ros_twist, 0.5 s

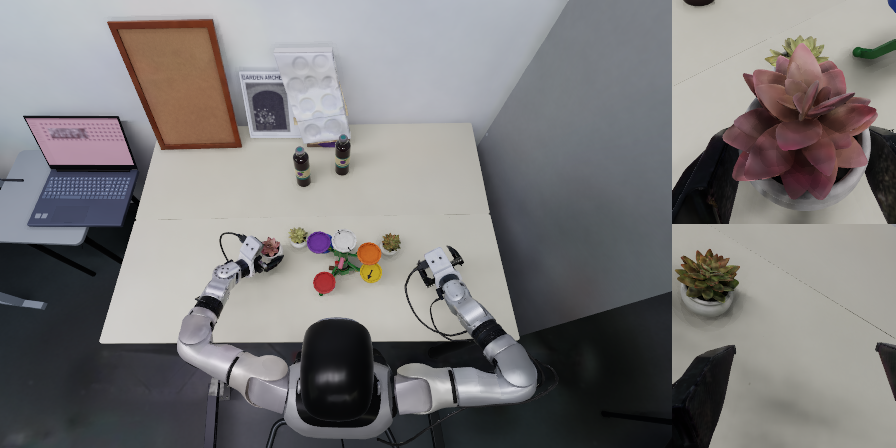R 338 -251 142, 83 12 -54, 37 -85 38, 82. L 366 206 80, 65 -61 -45, -65 -76 9, 61. Camera -9 14 1030, 44 1 -90, 3 -100 1

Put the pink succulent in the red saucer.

right_twist: {linear: {x: 0.000, y: 0.000, z: 0.000}, angular: {x: 0.00, y: 0.00, z: 0.00}}
right_gripper: {position: 0.082}
left_twist: {linear: {x: -0.067, y: -0.098, z: 0.055}, angular: {x: -0.06, y: -0.01, z: -0.47}}
left_gripper: {position: 0.021}
